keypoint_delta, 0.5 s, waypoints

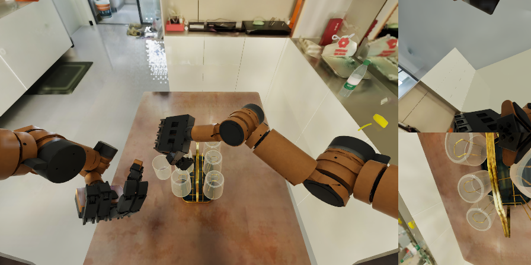R -51 623 434, 48 87 8, 48 -19 -86, 44, tips -88 -61 158, -118 -138 142, -78 -140 148, -37 -90 42, -19 -109 36. L -178 469 279, 43 -61 66, 4 -72 -69, 106, tips -93 61 159, -145 173 147, -121 195 146, -37 90 42, -19 109 34. Base. Head 0 49. Camera 799, 1 74 67, 100 -2 0

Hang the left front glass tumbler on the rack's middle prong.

R503521500501499496497501504t500500500i500500500m500500500r500500500l500500500 L500500500500504503500497496t501500500i500500500m500500500l500500500 B500500500 E500500
